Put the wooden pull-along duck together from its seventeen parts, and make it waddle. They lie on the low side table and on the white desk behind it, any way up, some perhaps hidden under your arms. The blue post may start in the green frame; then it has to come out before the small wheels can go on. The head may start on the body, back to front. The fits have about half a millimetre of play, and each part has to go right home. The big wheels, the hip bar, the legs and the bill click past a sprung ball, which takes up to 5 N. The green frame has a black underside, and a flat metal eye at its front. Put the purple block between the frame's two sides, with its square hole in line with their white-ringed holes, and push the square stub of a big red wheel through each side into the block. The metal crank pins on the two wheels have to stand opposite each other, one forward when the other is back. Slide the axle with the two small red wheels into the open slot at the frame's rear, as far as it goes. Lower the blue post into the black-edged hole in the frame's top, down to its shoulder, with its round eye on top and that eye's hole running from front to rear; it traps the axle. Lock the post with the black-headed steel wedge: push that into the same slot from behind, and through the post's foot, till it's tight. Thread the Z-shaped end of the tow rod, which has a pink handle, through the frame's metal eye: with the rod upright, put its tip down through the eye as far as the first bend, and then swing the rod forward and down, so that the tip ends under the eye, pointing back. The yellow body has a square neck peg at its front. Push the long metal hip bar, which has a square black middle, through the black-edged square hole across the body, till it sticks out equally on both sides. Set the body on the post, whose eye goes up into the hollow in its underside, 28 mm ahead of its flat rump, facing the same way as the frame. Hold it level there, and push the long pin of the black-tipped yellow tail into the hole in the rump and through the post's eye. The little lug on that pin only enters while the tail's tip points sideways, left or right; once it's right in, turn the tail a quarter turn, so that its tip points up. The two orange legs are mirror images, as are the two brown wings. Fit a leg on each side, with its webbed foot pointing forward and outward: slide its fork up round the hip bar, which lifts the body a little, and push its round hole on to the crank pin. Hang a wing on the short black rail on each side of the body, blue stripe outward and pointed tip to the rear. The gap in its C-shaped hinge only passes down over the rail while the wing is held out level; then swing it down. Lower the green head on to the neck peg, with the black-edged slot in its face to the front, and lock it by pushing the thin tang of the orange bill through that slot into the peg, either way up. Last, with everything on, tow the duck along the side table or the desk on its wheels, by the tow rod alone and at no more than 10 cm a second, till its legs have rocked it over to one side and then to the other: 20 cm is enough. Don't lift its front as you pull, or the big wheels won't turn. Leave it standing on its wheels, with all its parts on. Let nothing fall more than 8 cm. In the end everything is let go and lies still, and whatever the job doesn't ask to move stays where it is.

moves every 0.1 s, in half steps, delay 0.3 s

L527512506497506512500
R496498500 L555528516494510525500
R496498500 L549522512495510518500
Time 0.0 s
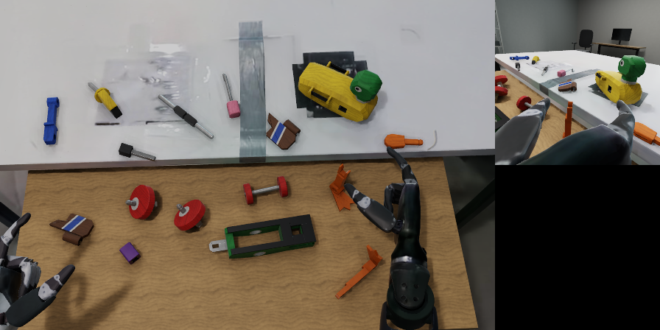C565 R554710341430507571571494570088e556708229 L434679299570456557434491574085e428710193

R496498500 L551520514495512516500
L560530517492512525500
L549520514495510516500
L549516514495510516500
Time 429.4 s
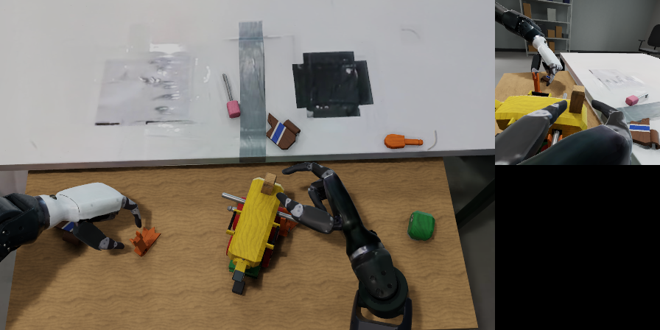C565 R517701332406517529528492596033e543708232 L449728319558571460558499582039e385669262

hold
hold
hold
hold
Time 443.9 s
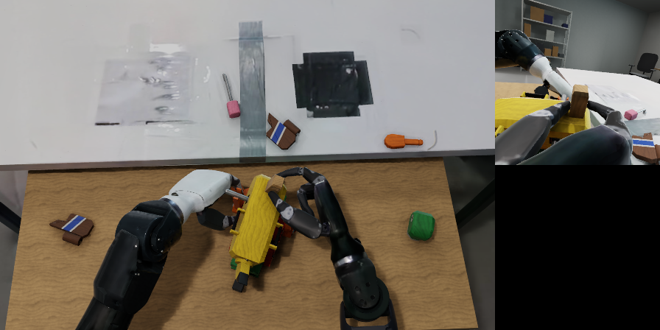C565 R514703332405498531531483594020e550708230 L498729331570571487527491596030e441706256

L473474512
L467470513
L465468515
L475478514e500498504
L485490511e508500499
L494494506
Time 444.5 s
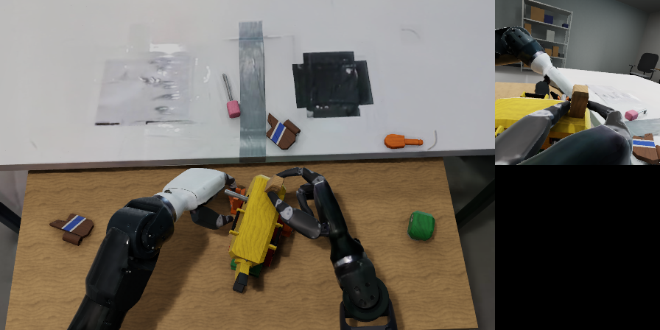C565 R513703332405498531531483594020e550708230 L495727331570570485529492596031e440706257

hold
L498498504
L496498504
hold
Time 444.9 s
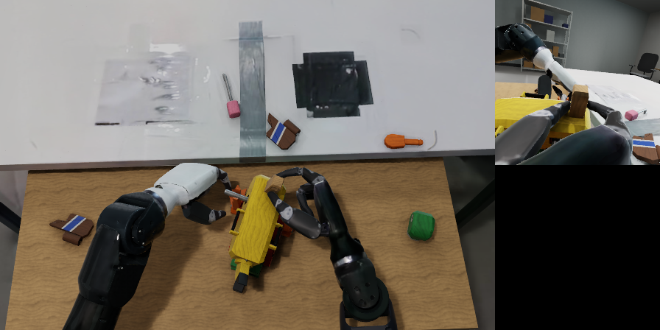C565 R513703332405498531531483594020e550708230 L492725332570570486528491596031e439705257

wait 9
R497496492504502498490 L482500499513504507500
R495492486510502495490 L466498497525512512500
R495490482514502497490 L453498492531516516500
R494492480514502497490 L445504486529516518500
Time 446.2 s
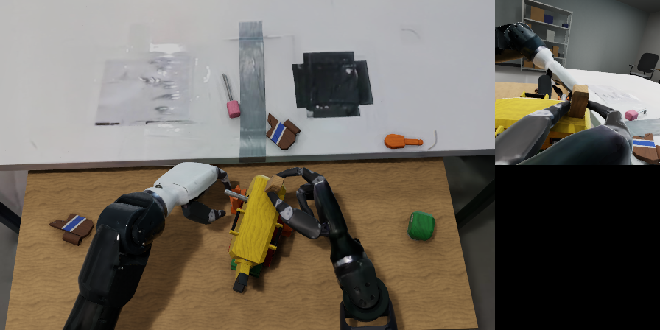C565 R513703332405499531531483594020e550708230 L492724333569571487528490595031e438705257

R499494482510506497490 L446504480527518518500
R501496484508510497490e504504476 L446506478528518520500
R507498487504518500490e500504470 L444506476528518520513
R507500487502520500490 L442506472528518520513
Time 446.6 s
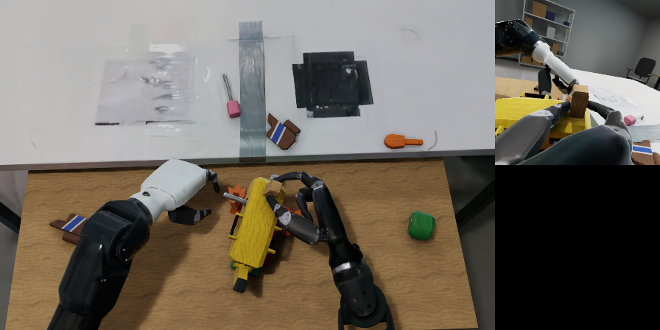C565 R513702330405499532531474591020e549709227 L485722332562579496540473588031e430706253

R509500489500522500490 L440508471528518520510e403476469
R509502491498522502490 L439510469526518522505e396466472
R512502495498522502490 L433512467524520524500
R514502497500524502490e492500481 L433508469524520524500
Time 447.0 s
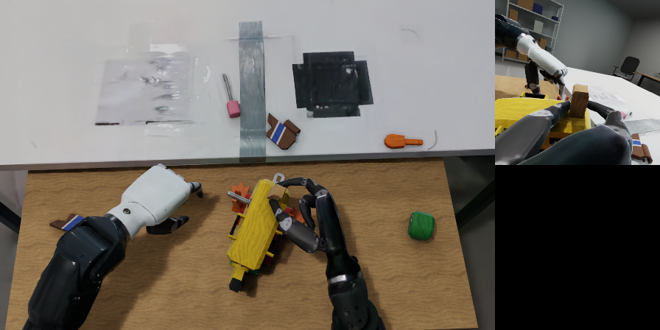C565 R514701328410500543542471586020e548709223 L476721329552585506554461575040e419705248

R516500503500524502490e499500486 L437508467524520522500
R516500503500520500490 L441506466524520522500e410444477
R523500510500520498490 L443508466524522522500e407432485
R527502516498520500490 L436506471524522526500
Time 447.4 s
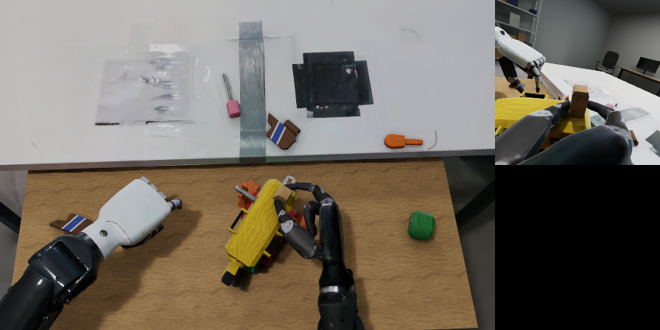C565 R517701327418499557555472578020e543710218 L466720324542589517568457559041e402699243

R529502518498518502490e507500510 L436506477522520524500
R529502518498516502490e515500513 L442508476520522523500
R521504516496508502490 L444512478520522521500e442432496
R517504515492504505490 L442512482520522521500e442426504
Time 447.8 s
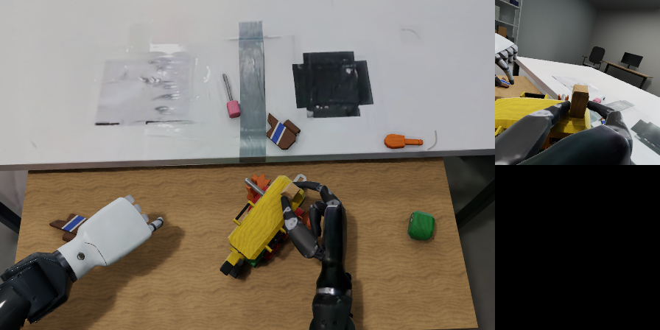C565 R520701329426499567565472571020e542710218 L457720319532590529582458539041e388689240

R515506513490502507490 L433510495522522524500
R515506513490500507490 L437500511526522522500
R515508511490500507490e521500510 L439504515524522520500
R515508511490502507490e523500510 L441510513522522520500e475448520
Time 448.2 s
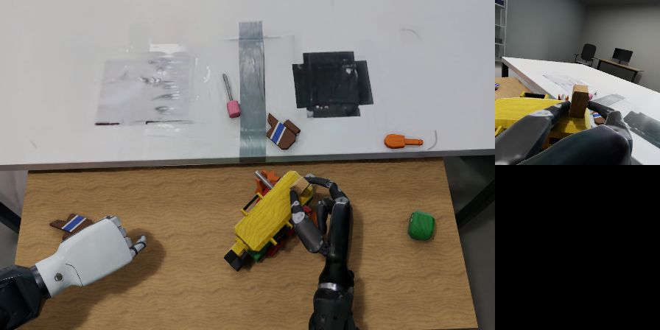C565 R524702332430499571569477568020e543710220 L449721314527589537592465518041e379679238

R506506504494500502490 L437512515520522521500e478446526
R498504496 L433512517520524523500
R495502490 L433514517518524523500
R493498490 L443514512514520519500
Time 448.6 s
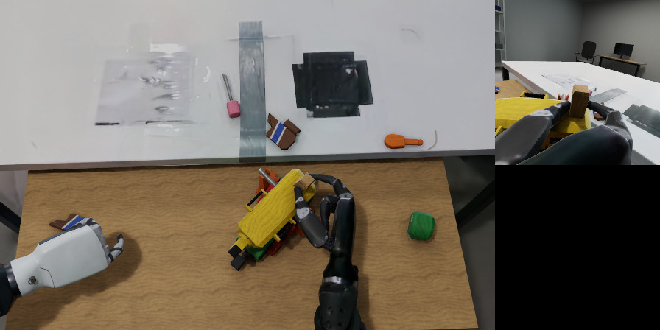C565 R526704334430500571570485570020e545710221 L439723315524585547597475496041e375672239

R495500490 L454512508507516513500
R500500494 L464510505505512510500
Re514500499 L470508504503510510500
Re516500501 L474508500503508508500e497482514
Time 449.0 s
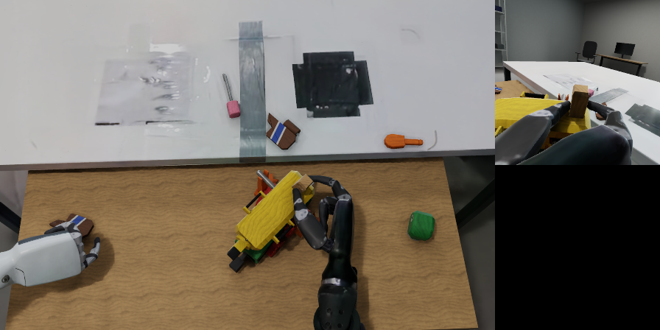C565 R525704333429500571570485570020e545710221 L429726317521583552597489478041e373666243

L478504502502506506500e497482514
L480504502503506508500
L482500503502506506500
L482502501502506506500
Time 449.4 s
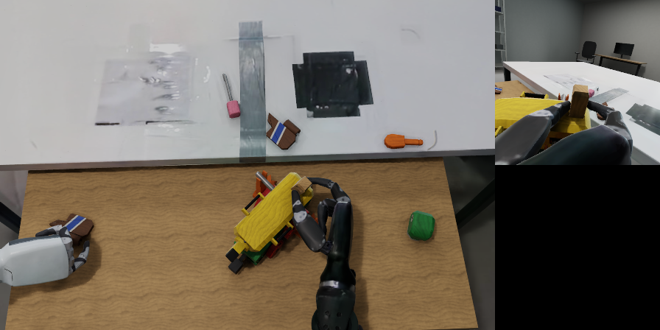C565 R524704332429500571570485570020e546710220 L424728316520583552595495471041e373665244

L480504502502506506500
L486502501
L492500503
hold
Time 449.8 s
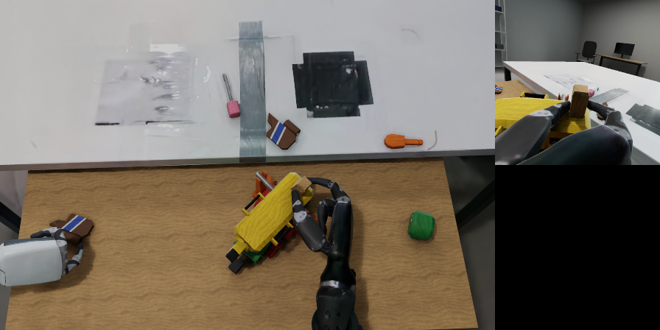C565 R524704332429500571570485570020e547710220 L421729316520583552594499466041e373663246

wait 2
L500512506
L505522510
L507524510
L513520507
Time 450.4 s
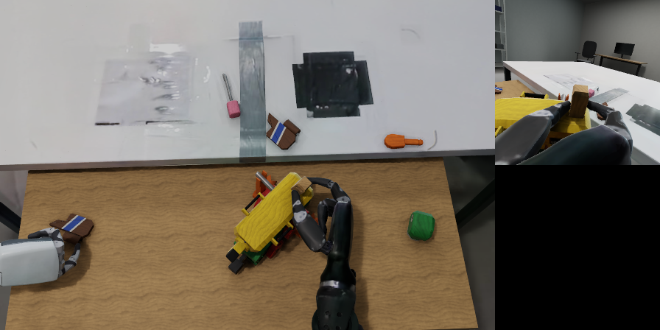C565 R524704332429500571570485570020e547710220 L420729316519583552594500466041e373663246

L509518507
L509516507
L509514507
L509512507
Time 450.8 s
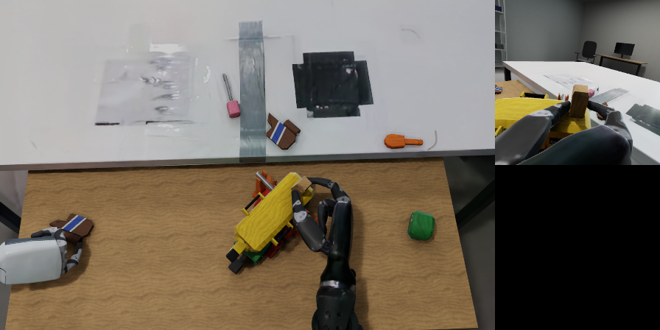C565 R524704332429500571570485570020e547710220 L420733318518583553594501466041e375666248

L509514507e509502517
L506510506e507498517
L504504506
L504498506
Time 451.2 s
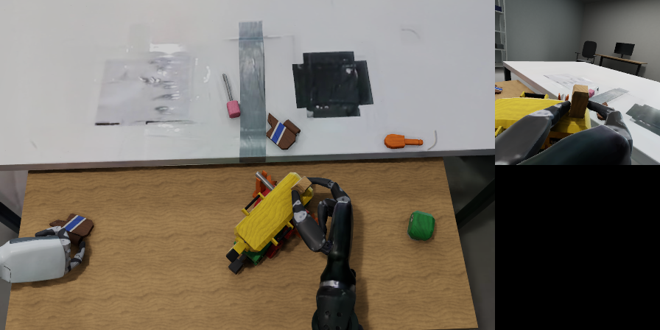C565 R524704332429500571570485570020e547710220 L420736319519583552594501466041e377668249

L504498504500500498460
L504500502500500498460
L504500502500498498473
L504500500500500498473
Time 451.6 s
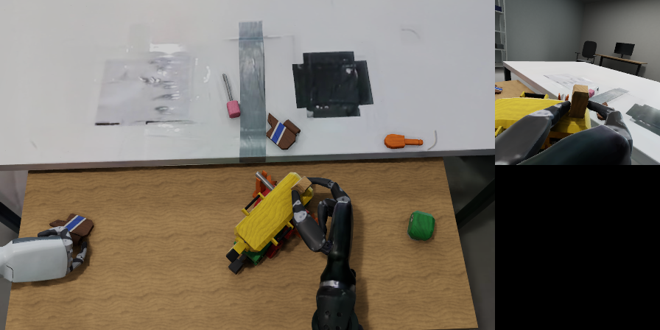C565 R524704332429500571570485570020e547710220 L421737319519583552594501465036e377667251

L502500500500500500473
hold
hold
hold
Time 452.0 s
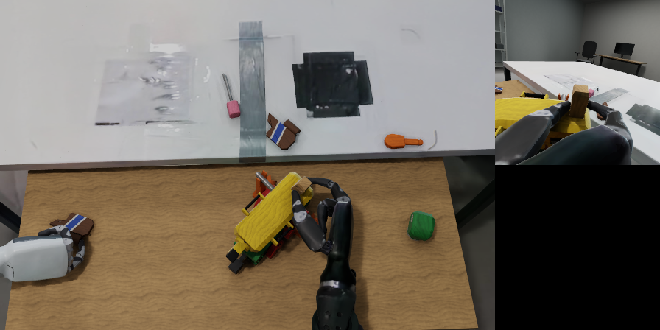C565 R524704332429500571570485570020e547710220 L421737320519583552594501466031e377667251

hold
L500480498498496500490
L502460498498492500490
L516462497500482500490
L526476498500470502490
L543492489498466500490
L555500482496466498490
L555500484498466496490
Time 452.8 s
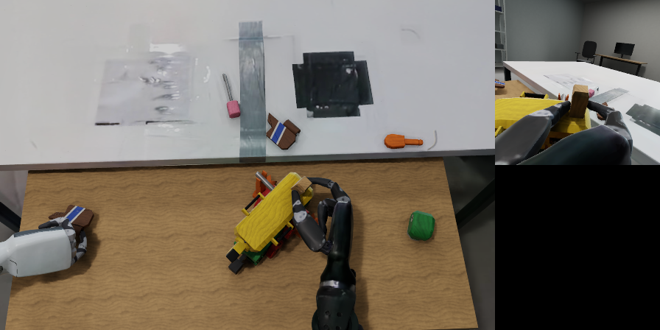C565 R524704332429500571570485570020e547710220 L423730322512582556597502476031e375664249

L559496487498466494490
L559498487498466494490
L559498489500466496490
L562498491500464496490
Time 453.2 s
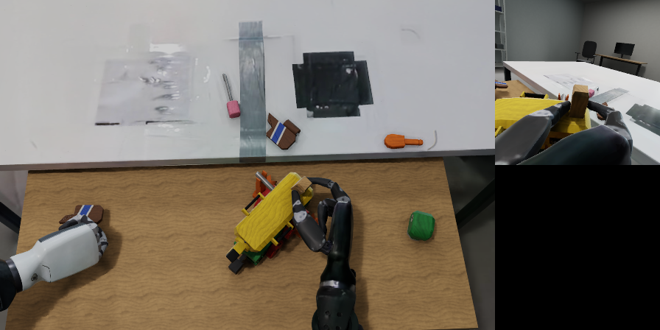C565 R524704332429500571570485570020e547710220 L430730322496582557600503503031e375667245

L564496493500464494490
L566496495501466492490
L566498497502466494490
L566500497500464494490
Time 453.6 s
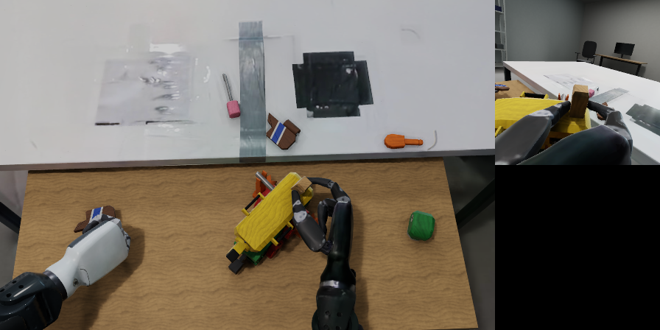C565 R524704332429500571570485570020e547710220 L438730321480582553595504530031e380677245

L570496499502464494490
L570496501502466494490
L568500501501466492490
L566500503502464494490
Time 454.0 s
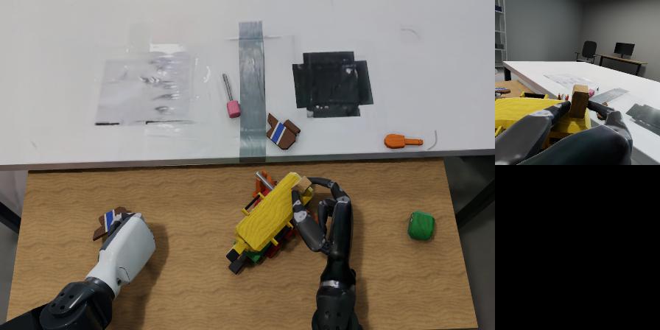C565 R524704332429500571570485570020e547710220 L447730321466582547584504554031e393690247

L562502501500464494490
L552500502500480494490
L544500503502484494490
L528500504502480498490e577532482
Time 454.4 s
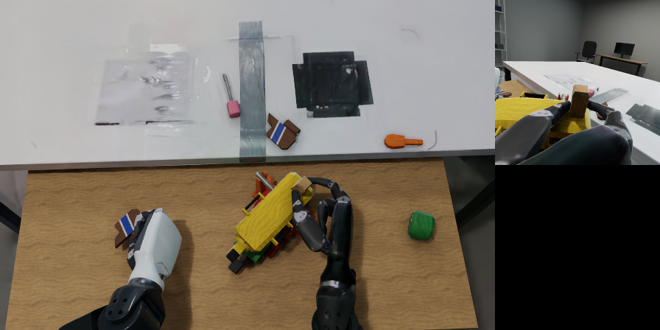C565 R524704332429500571570485570020e547710220 L456730320456581538567502574031e411701250

L530504502500480498490e582534474
L528508494498488496490
L519518488496496498490
L506516494e528516470
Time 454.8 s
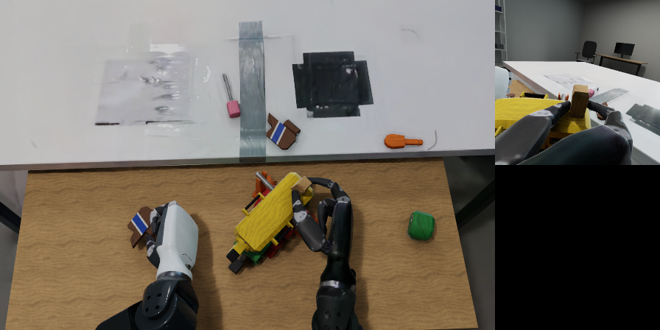C565 R524704332429500571570485570020e547710220 L462729322452581533556499583031e424706250

L502518496e529518464
L505524492496496498490
L505522492
L504512496
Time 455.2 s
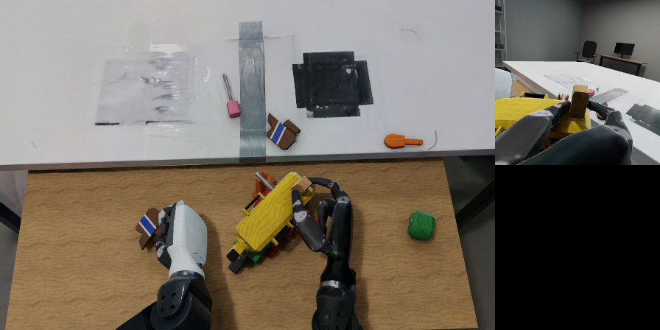C565 R524704332429500571570485570020e547710220 L465730322452582532553498585031e432709247

L502504498e511506485
Le509506485
L500504498
hold
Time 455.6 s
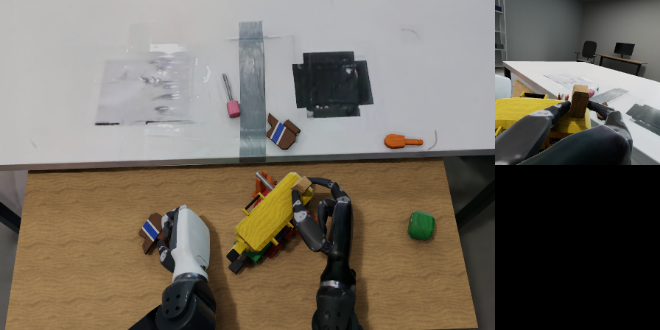C565 R524704332429500571570485570020e547710220 L465733321452582530552500585031e435711243

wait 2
L498506498502502498490
L496512496
L496512496
L494512496500500498490e508508477
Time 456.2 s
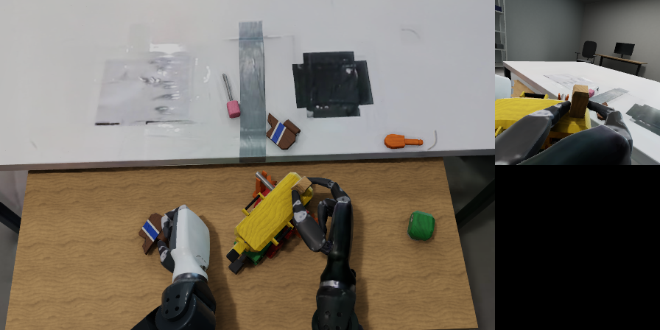C565 R524704332429500571570485570020e547710220 L466734321452583530552499585031e436711242

L496512498502502496490e508508473
L498512494
L500508494
hold
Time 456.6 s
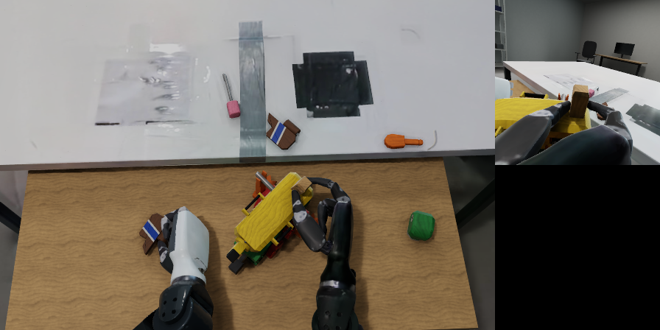C565 R524704332429500571570485570020e547710220 L465735321454583532553497585031e436712240

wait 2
L500500500500500500517
L500500500500500500517
L500500500500500500513
L500500500500500500505
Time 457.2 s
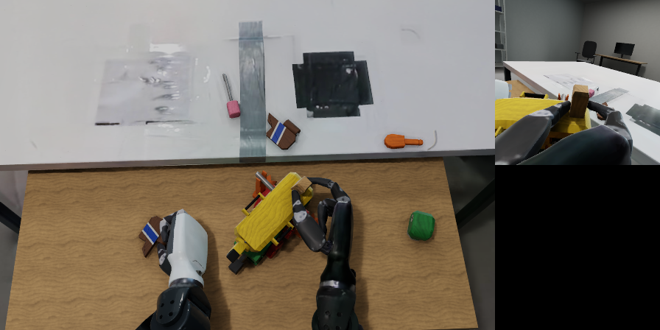C565 R524704332429500571570485570020e547710220 L465736320455583531553497584031e436713237

hold
hold
hold
L510482495498500498500
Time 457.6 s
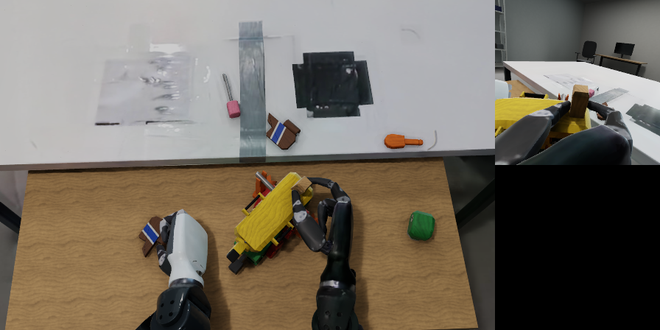C565 R524704332429500571570485570020e547710220 L465737320455583531553497584037e436713237

L515464491498500496500
L510462497493500485508
L498474506488500477508
L483478515486498473510
L475480518484498471508
L471480518484498471510
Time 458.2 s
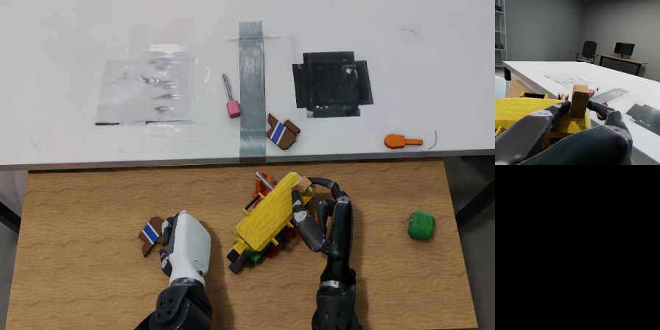C565 R524704332429500571570485570020e547710220 L467733318460588526554499584040e437712238

L469480520484498473508
L469484520484498473511
L469486520484496471509e439474541
L469488518482496471510e431468541
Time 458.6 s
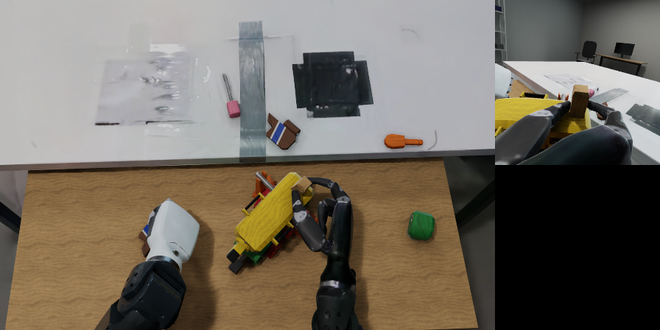C565 R524704332429500571570485570020e547710220 L465732319481597513554499584049e433711242

L462488521482496475508
L462490523482496475506
L468490523484498473500e440466529
L470492522484498471500e436462529
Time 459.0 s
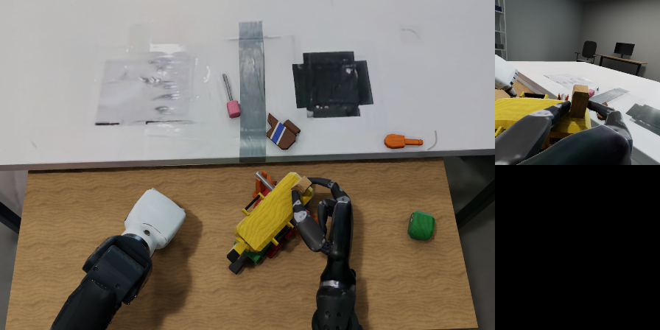C565 R524704332429500571570485570020e547710220 L463730321504600500554498584058e424707248

L460494523482496473500
L462498521480496473500
L467498521480496473500
L471500518482498475500e456464523
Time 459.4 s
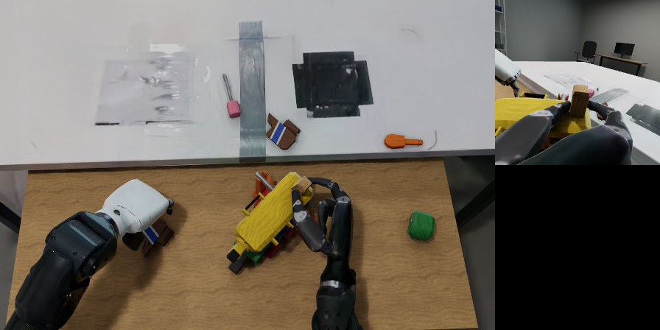C565 R524704332429500571570485570020e547710220 L460730323526596486554498584060e415702252

L473498518484498475500e454460524
L469500516489498487500
L471500516489498487500
L483498511486500479500
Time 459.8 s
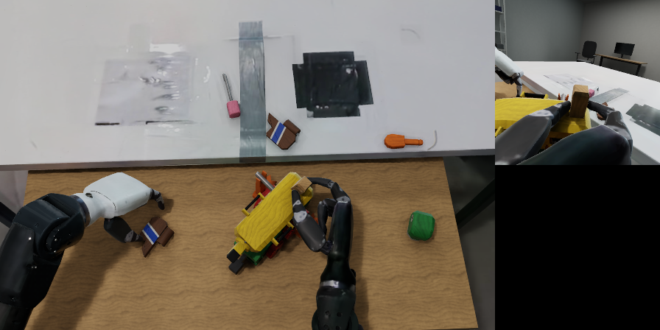C565 R524704332429500571570485570020e547710220 L456730325546585474553498585060e409697255

L483500513486498481500e479472520
L485498513493496492500e479476516
L487498509
L494496504
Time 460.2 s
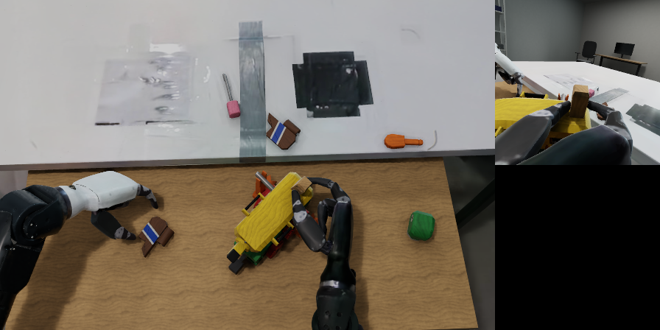C565 R524704332429500571570485570020e547710220 L453730326557575466553499585060e405693258

L498496504
L498496502
L498496502
L498498502
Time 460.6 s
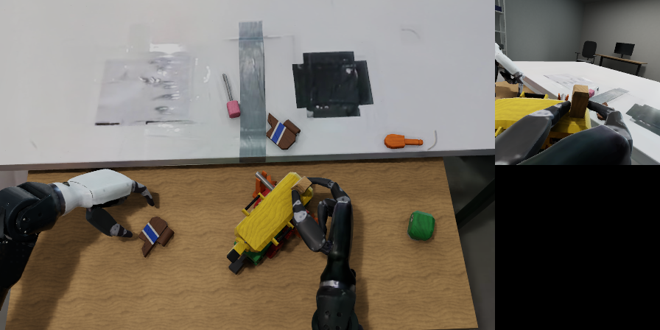C565 R524704332429500571570485570020e547710220 L452730327558574465552500585060e403691259

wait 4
L506512496500502498500
L510522493
L511528491496502500500
L511520491e494494502
L511518491e488490503
L505516492
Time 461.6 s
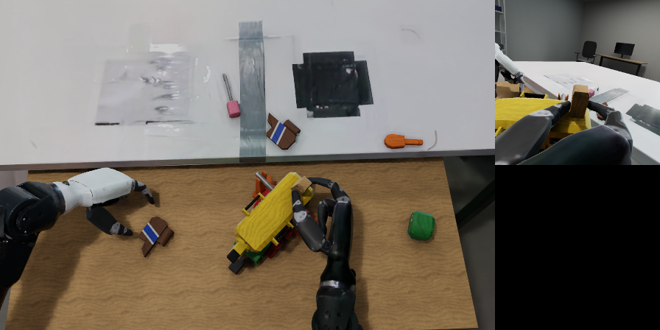C565 R524704332429500571570485570020e547710220 L452731328558573466552499586060e403691259

L502514496
L504512496
L508514493e494494502
L508514493e492492503
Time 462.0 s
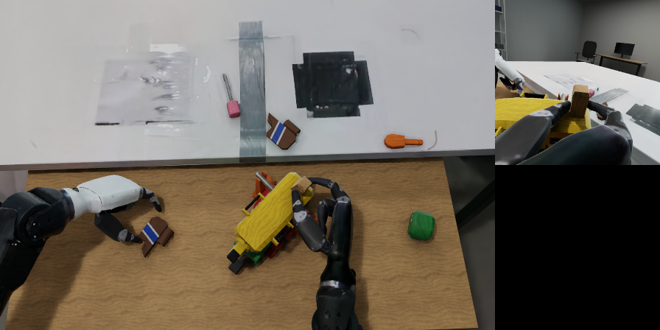C565 R524704332429500571570485570020e547710220 L455735326558573464553500585060e402690260

L503512492
hold
L500500500500502500460
L500500500500502500460
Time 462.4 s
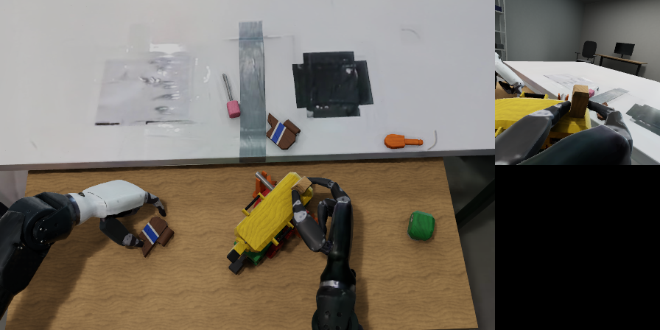C565 R524704332429500571570485570020e547710220 L456737325558573463554500584060e402690259

L500500502500500500460
L500500500500500500460
L500500500500500500460
hold
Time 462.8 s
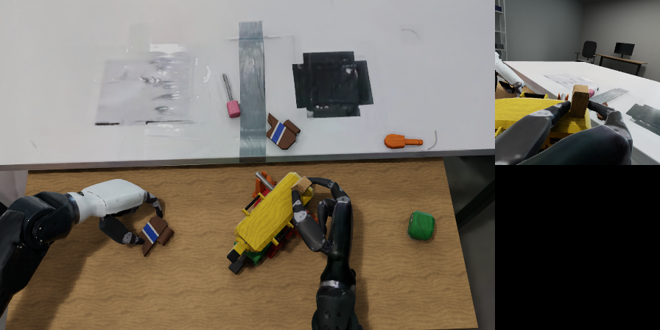C565 R524704332429500571570485570020e547710220 L456737325558573463553500585050e402690260

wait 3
L500474502
L500450504
L515422509504504506490
L529406514507508512490
L551400516509512513490
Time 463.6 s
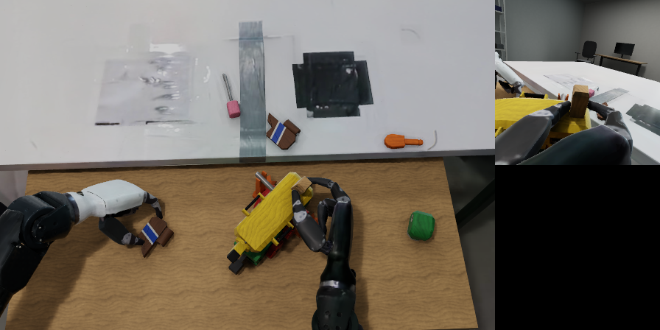C565 R524704332429500571570485570020e547710220 L456736325557573462553502585050e401689260

L562400521511514513490
L570404521513514515490
L576404522515514517490e534444576
L584408518517514517490e540440577
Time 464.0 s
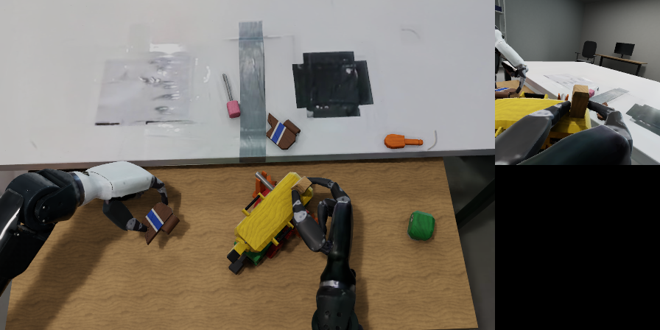C565 R524704332429500571570485570020e547710220 L461720326550577462556504582050e401684266

L584408518519512519490
L589414513521512516490
L599420508523512514490
L594446499523510512490
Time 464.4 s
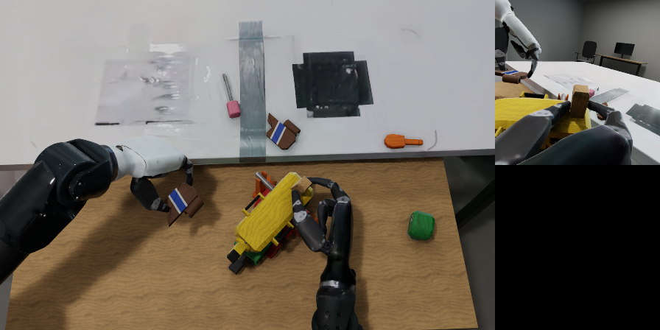C565 R524704332429500571570485570020e547710220 L474704330537586465561505579050e407675279

L582468492519508509490e555476534
L565486487514506505490e544488523
L547492490510504503490
L534504493506504502490
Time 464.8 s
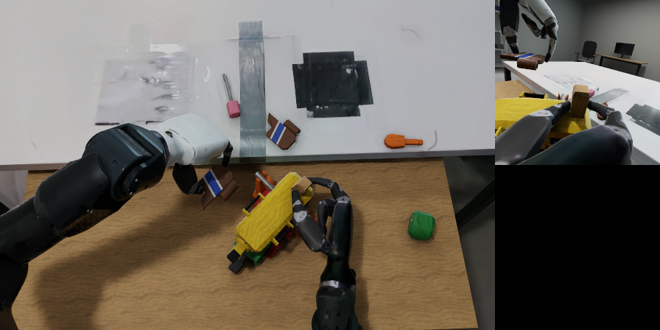C565 R524704332429500571570485570020e547710220 L489693332527593477565501576050e418668289

L522514496
L514520497504500502490
L510518497
L508516495e513528489
